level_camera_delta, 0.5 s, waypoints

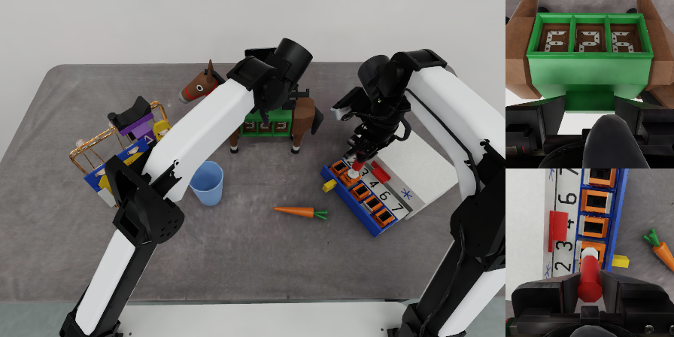R 248 552 369, 1 100 1, -78 1 -62, 22. L 31 498 501, 0 72 69, -100 0 -1, 56. Camera 695, 0 85 52, 100 0 0

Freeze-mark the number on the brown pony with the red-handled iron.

R500514501500500500478 L500500500500500500459
